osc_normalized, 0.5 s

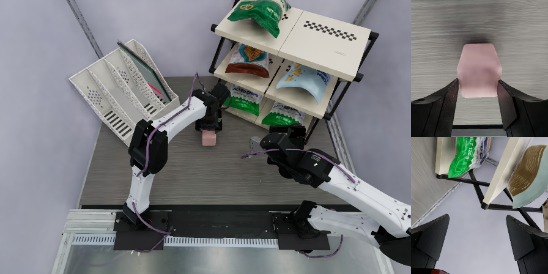R 239 -248 259, 82 -20 -53, 55 5 83, 86. L 358 44 105, 31 0 -95, 1 -100 0, 53. Camera -126 32 914, 49 3 -87, 1 -100 -2

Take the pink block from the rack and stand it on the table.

[0.000, 0.000, 0.000, 0.000, 0.000, 0.000, -1.00, 0.004, 0.001, 0.000, -0.001, -0.002, 0.000, 0.72]
